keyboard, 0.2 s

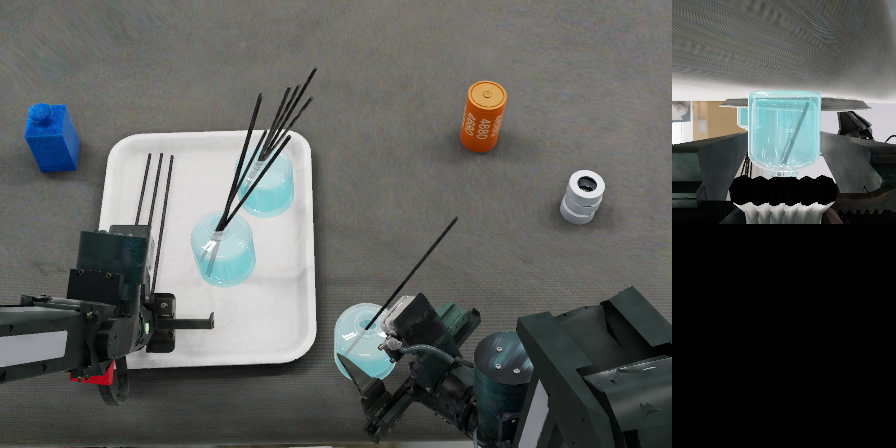R 33 835 407, -72 27 64, -66 2 -75, 68. L -209 862 442, 1 86 51, -100 0 1, 13. Camera 879, 0 83 55, 100 0 0

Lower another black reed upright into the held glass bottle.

R> s1 x13 L> f1 x2
